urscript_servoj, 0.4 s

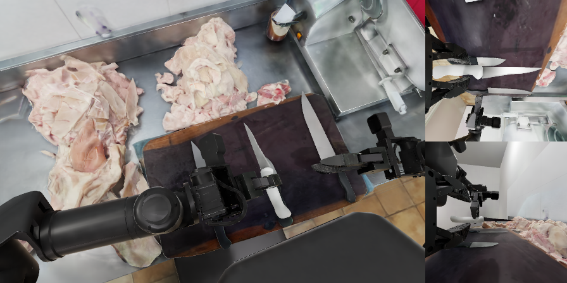R joints 31 -54 -15 -97 -84 67 65, 232 -245 160, 23 97 1, 3 0 -100, 55. L joints -66 41 -98 -134 145 -6 45, 230 -121 131, 1 -67 -75, -1 -75 67, 30. Camera 169 56 807, 31 -10 -95, -31 -95 0
servoj([0.5327, -0.9459, -0.2601, -1.6986, -1.4720, 1.1718, 1.1394]) # right
rq_move(108) # right
servoj([-1.1487, 0.7073, -1.7120, -2.3309, 2.5352, -0.1007, 0.7926]) # left
rq_move(174) # left

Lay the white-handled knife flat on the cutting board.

rq_move(106) # right
servoj([-1.2030, 0.5845, -1.7227, -2.3600, 2.5826, -0.2282, 1.1512]) # left
rq_move(255) # left
